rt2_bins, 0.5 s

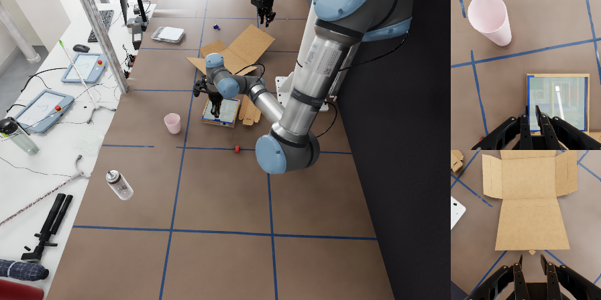R 185 -456 154, 0 0 -100, 64 -77 0, 43. L 447 233 70, 0 0 -100, -19 -98 0, 20. Camera 372 1111 1020, 2 -57 -82, -100 -3 -1

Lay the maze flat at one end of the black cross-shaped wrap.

0 128 128 119 128 128 128 127 128 128 128 128 128 128 198
